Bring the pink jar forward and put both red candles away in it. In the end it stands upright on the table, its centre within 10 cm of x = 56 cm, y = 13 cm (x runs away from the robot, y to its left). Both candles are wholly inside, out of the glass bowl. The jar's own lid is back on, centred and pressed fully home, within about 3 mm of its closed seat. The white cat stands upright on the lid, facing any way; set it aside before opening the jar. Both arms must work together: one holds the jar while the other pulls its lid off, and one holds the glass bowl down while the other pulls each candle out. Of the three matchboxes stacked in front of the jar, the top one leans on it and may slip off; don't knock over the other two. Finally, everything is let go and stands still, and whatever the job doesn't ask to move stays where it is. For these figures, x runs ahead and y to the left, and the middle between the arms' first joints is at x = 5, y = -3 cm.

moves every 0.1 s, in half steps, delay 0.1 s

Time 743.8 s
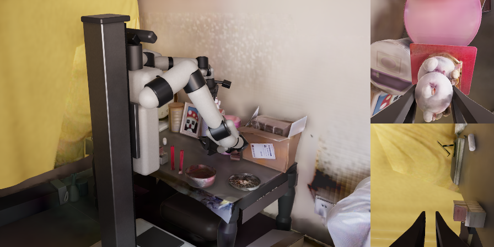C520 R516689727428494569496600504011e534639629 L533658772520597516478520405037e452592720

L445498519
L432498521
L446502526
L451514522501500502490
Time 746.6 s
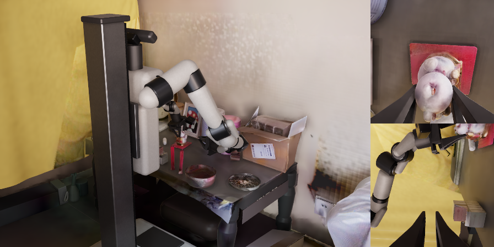C520 R516689727428494569496600504011e534639629 L492710785522597510454519413038e429615723

L505498503503500497526
L504500502502500499507
hold
hold
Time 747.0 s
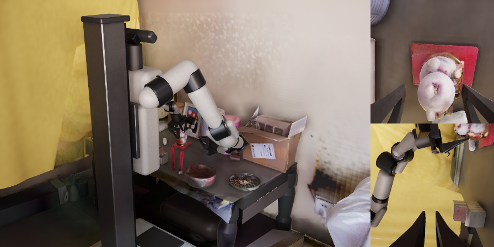C520 R516689727428494569496600504011e534639629 L492710785523597511454521414065e428614723

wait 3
L500458500
L500414500
L512386506
L519380510e470442511
L536394494e488454507
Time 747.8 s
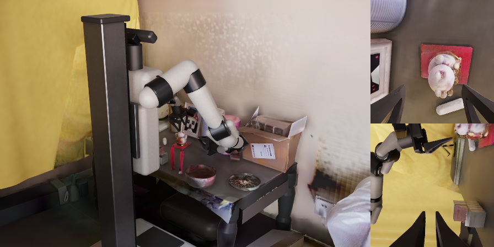C520 R516689727428494569496600504011e534639629 L495695784523597512454522414065e424607724

L550410480
L553422480499498498500
L555426481497500497500
L548448477495496494493
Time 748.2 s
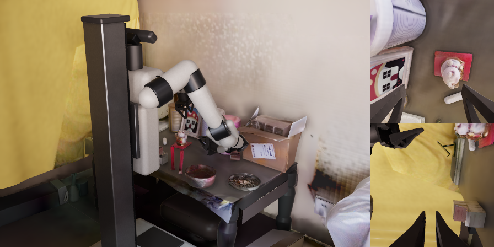C520 R516689727428494569496600504011e534639629 L503679782524596513455523414065e424600725

L546458478495490491493
L555466479493484485500
L563466482494480479500
L565478478493476475500
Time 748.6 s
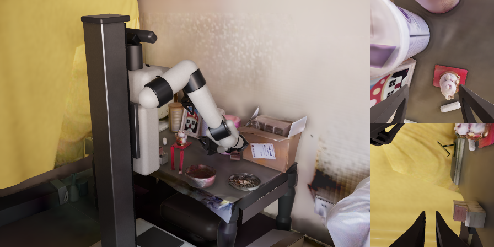C520 R516689727428494569496600504011e534639629 L513672779530595511464522409058e427600725

L561496471490474472500
L553508470487476474500
L548508474488476476500
L549502478491476476500
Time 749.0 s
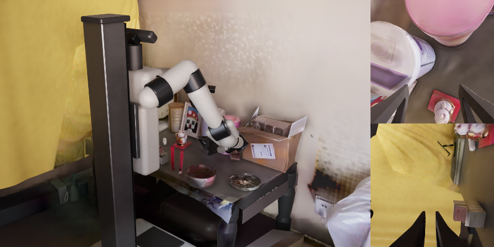C520 R516689727428494569496600504011e534639629 L525669775545588513486522404058e430606725

L551502474490478478500
L550506472488478476500
L548504474488476476500
L548506474488476476500
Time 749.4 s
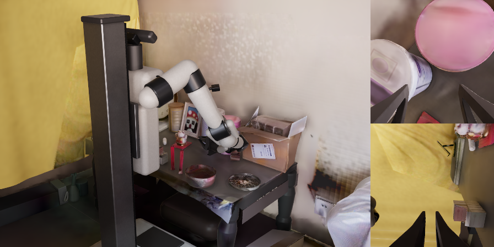C520 R516689727428494569496600504011e534639629 L534669772557580518506518402058e433616723

L548506474488478476500
L530504480491488486500
L526502481493490488500
L530496489496486485500
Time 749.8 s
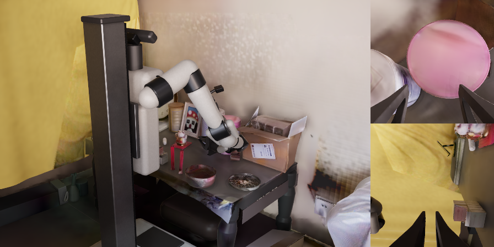C520 R516689727428494569496600504011e534639629 L542670769565573522521511403058e437625719

L531500485495486484500
L523502481494494489500
L518496488495494491500
L517490496498492491500
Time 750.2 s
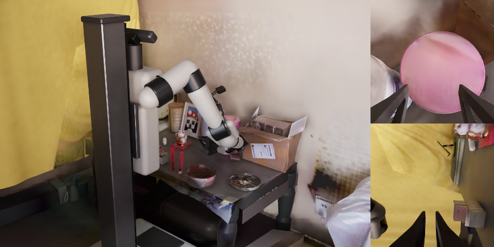C520 R516689727428494569496600504011e534639629 L546671767568568526530506405058e440630716

L521494491495494491500
L518496488495496491500
L513494494497496493500
L511500494498494494500
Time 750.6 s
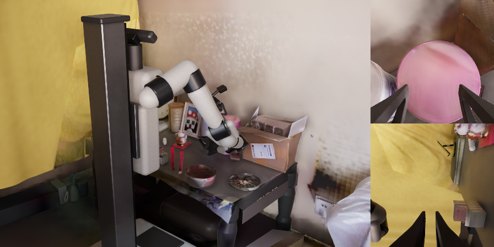C520 R516689727428494569496600504011e534639629 L549670766571565528534503406058e442632714

L513496494497494493500
L512498493498496494500
L506496498
L503496500
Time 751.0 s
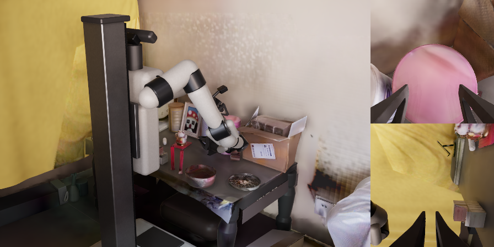C520 R516689727428494569496600504011e534639629 L551670766572563530537501407058e443634712

hold
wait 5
L526510510
L551522518
L549514512
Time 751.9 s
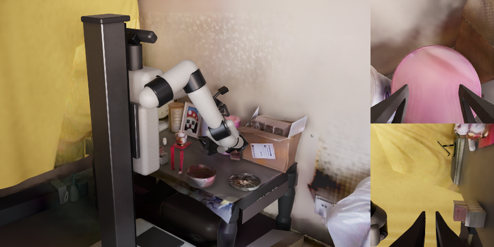C520 R516689727428494569496600504011e534639629 L553673767571563530539501408058e446633712

L549498509
L543500514
L537508511
L531504503
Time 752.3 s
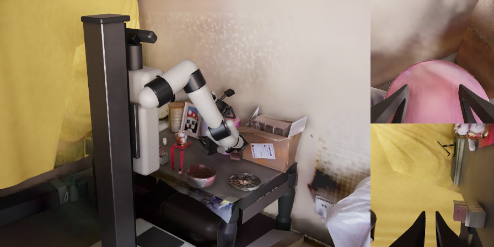C520 R516689727428494569496600504011e534639629 L561677771571563531539501408058e457627710

L523506500
L516506500
L507512499
L502514499
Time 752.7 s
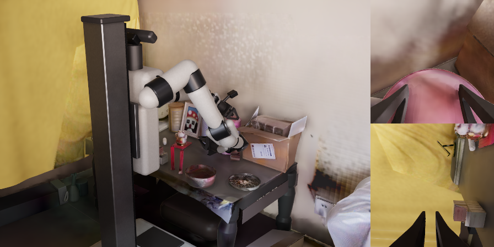C520 R516689727428494569496600504011e534639629 L565678771572562530538501408058e463623709

L497512497
L492516496
L491520495
L488524494
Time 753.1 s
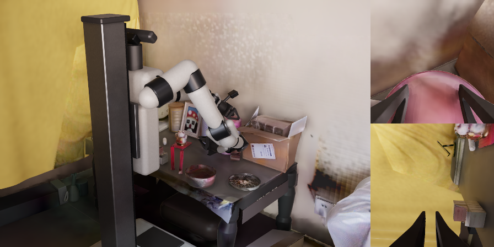C520 R516689727428494569496600504011e534639629 L566678772573561531538501408058e464622709

L488524494
L488524494
L488524494
L488524494
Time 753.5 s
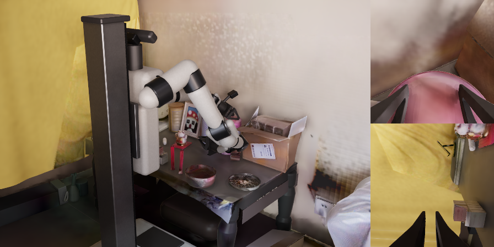C520 R516689727428494569496600504011e534639629 L566678772574560531538501407058e463623709

L488524494
L488524494
L488524494
L489524496
L489522496
L491520495
L491520495
L489520496
L489520496
L489520496
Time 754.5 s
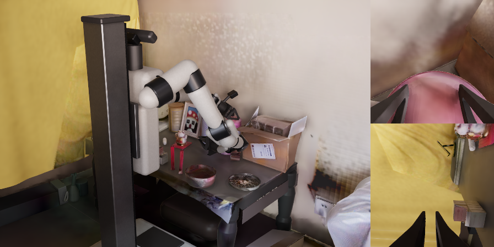C520 R516689727428494569496600504011e534639629 L566678771574560531537501407058e463624709

L489520496
L491522495
L492522496
L492520496
L492520496
L489520496
L489520496
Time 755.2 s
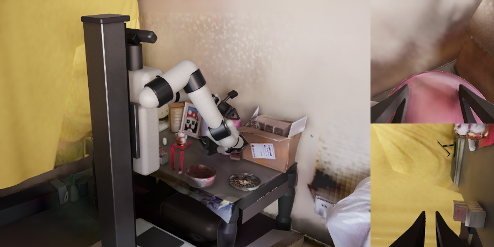C520 R516689727428494569496600504011e534639629 L566678771574560531537501407058e462624709

L482520494497500505500
L474520490493500508500
L464520488492500512500
L456520490494498515500
L446520487495498517500
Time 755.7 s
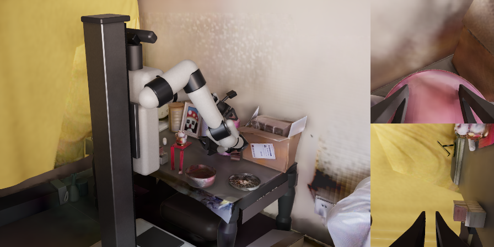C520 R516689727428494569496600504011e534639629 L563678769572564528536500407058e458626710

L439520485495498519500
L433520487494498521500
L433518487494498521500
L432518486494498521500
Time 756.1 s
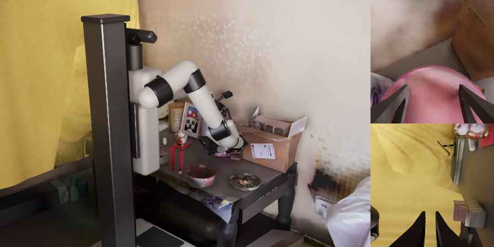C520 R516689727428494569496600504011e534639629 L554678766565571525536500407058e451629712

L432518483492498522500
L431518481494498521500
L432516480495498517500
L437516479496498511500
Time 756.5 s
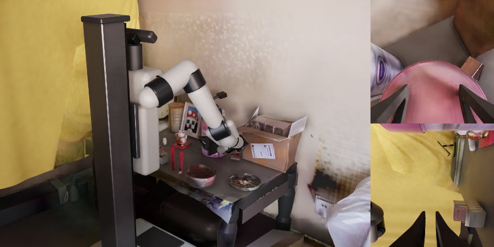C520 R516689727428494569496600504011e534639629 L542678762557579522537500407058e443631714

L442518483498498507500
L448516490
L455516493
L461516493
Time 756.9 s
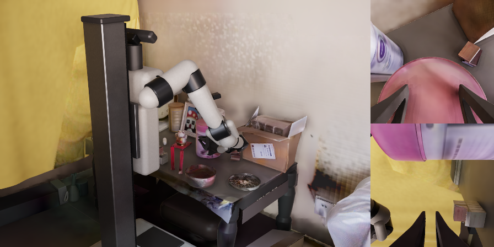C520 R516689727428494569496600504012e534639629 L534678758556580522537500407058e435635714

L465516495
L469516497e484520487
L473516499e490520488
L479516496
